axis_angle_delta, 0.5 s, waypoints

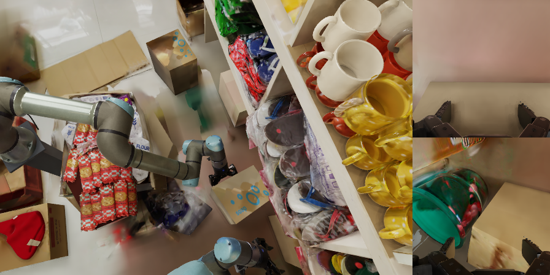R 550 -521 -51, 43 -56 -71, 31 83 -46, 88. L 627 -152 -354, -12 -52 -85, 98 -20 -2, 88. Camera 412 -260 1087, 19 25 -95, 78 -62 0

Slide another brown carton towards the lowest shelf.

right position: 0.0 0.0 0.0
left position: 0.0 -1.4 0.6; rotation: -0.21 -0.49 -0.84 1.7
